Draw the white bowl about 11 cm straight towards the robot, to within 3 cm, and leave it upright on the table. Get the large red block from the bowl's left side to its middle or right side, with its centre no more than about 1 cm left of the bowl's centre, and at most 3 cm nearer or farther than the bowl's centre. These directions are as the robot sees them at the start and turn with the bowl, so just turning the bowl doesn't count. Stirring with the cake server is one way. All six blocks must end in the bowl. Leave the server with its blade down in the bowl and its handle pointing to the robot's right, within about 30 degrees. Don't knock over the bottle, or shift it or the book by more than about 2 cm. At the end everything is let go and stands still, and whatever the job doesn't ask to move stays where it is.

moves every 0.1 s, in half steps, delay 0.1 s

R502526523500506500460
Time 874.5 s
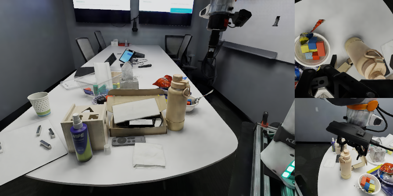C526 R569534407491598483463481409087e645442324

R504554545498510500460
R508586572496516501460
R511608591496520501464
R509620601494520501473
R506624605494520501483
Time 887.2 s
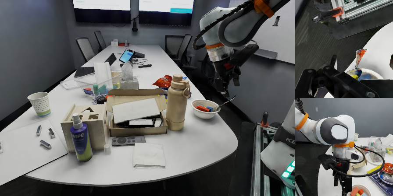C526 R600568398548588495428535440087e631439327

R516538499
R508524499503502505460
R502516498503502505460
R502512498503502505460
R502512498503502505460
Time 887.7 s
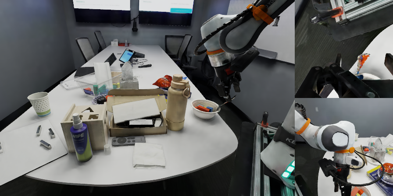C526 R602572398548587494428535440065e629438329

R502512498503500505460
R502510498504500503460
R502506498502500502460
R500500498502500500464
R498498500502500500474
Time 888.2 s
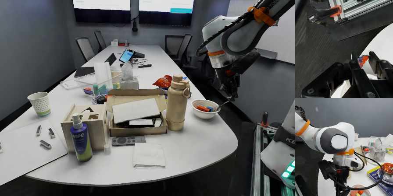C526 R603574398546588494427535441023e629438329

R498496500502500500480
R498496500502500500480
R498496500500500500480
R498496500
hold
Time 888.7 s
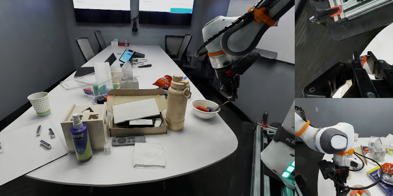C526 R603574398547588495427535441020e629438328

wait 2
R505476493498498500490
R508456487498496500490
R523444498490484500490
R535442510482470501490
R542450526475460502490
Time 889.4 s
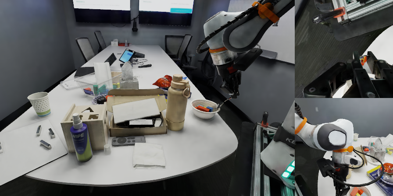C526 R604568398547588496430535437020e633439325

R548458541471456501490
R548464553470454499490
R545468558468452499490
R540472564468452497490
R537476567466452496490
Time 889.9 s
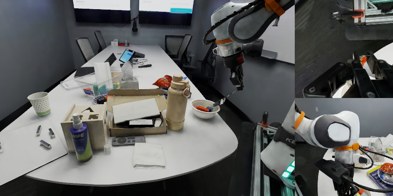C526 R611562406546589497451523416020e637440322

R533482571466452494490
R530486574466452494490
R525490577467452492490
R521494581467452492490
R512498583467452492490
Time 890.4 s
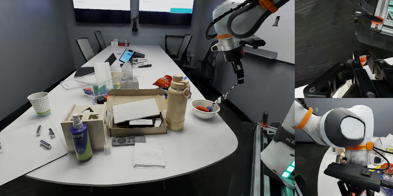C526 R616558417548588497477509403020e634439328

R507500587467452492490
R499504589467452492490
R497508591466450494490
R491514590468450495490
R487516587468452495490
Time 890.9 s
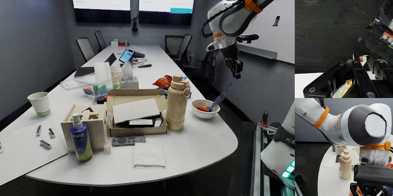C526 R617557429550586497506492400020e628438337

R486516569476466496490
R482524556478472496490
R478532545480476499490
R477536537482478499490
R481530529486484500490
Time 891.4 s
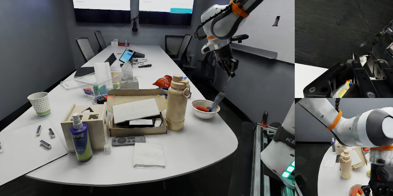C526 R615559438553585498524482405020e621438346

R482528519488492500490
R485528514489496502490
R485528507491498503490
R485530507493498503490
R485530506493498503490
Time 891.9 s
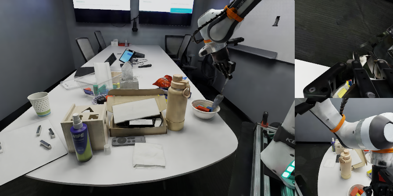C526 R614562439554584498527480406020e618439349

R485532504493498503490
R487528502493500503490
R490522500494500501490
R490518500494500501490
R489516502
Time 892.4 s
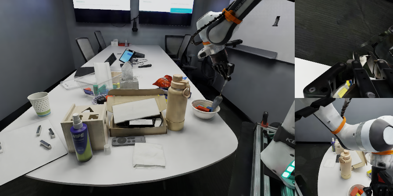C526 R613564439554584498528479406020e616439350

R491516503
R491516503
R493514503
R495508505
R497502508
